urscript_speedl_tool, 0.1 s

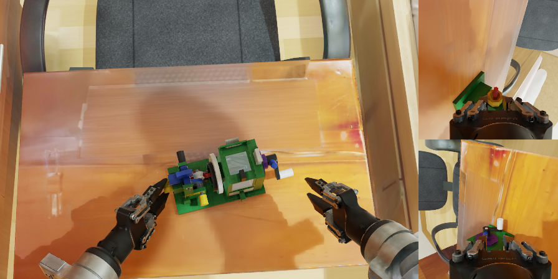R 173 982 231, -42 68 60, 18 71 -69, 29. L -81 1034 244, 50 38 78, -15 -85 51, 26. Camera 1099, 0 95 31, 100 0 0

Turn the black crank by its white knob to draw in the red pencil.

speedl(in_tool([0.000, 0.000, 0.000, 0.00, 0.00, 0.00]), a=5) # right
rq_move(182) # right
speedl(in_tool([0.000, 0.000, 0.000, 0.00, 0.00, 0.00]), a=5) # left
rq_move(211) # left
